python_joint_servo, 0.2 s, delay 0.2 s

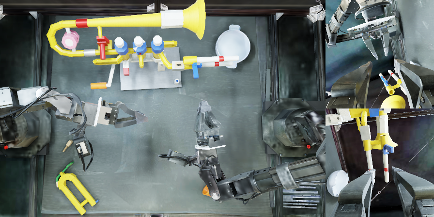R joints 26 10 28 -79 102 44, 57 -121 250, 98 19 -1, 3 -7 100, 25. L joints 16 -18 40 85 -27 22, 25 36 287, -21 -93 -29, 18 26 -95, 36. Camera 1 -5 857, 8 -2 -100, 0 -100 2
right.servo_j([0.453, 0.181, 0.480, -1.386, 1.779, 0.767])
right.gripper.move(0.025)
left.servo_j([0.276, -0.319, 0.703, 1.483, -0.473, 0.378])
left.gripper.move(0.036)

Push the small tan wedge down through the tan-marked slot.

right.servo_j([0.454, 0.158, 0.502, -1.402, 1.776, 0.771])
right.gripper.move(0.026)
left.servo_j([0.291, -0.235, 0.683, 1.701, -0.646, 0.246])
left.gripper.move(0.037)
